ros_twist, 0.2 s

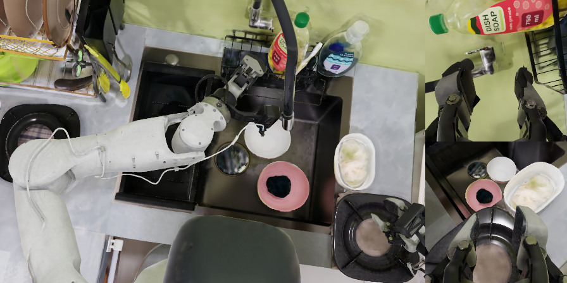R 289 -371 150, 53 69 -49, 79 -61 -1, 40. L 579 -27 212, 84 -47 -26, -16 23 -96, 45. Camera 161 14 1166, 23 3 -97, 14 -99 0

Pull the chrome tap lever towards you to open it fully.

right_twist: {linear: {x: 0.000, y: 0.000, z: 0.000}, angular: {x: 0.00, y: 0.00, z: 0.00}}
right_gripper: {position: 0.040}
left_twist: {linear: {x: 0.201, y: -0.027, z: 0.106}, angular: {x: -0.69, y: -0.36, z: 0.28}}
left_gripper: {position: 0.041}
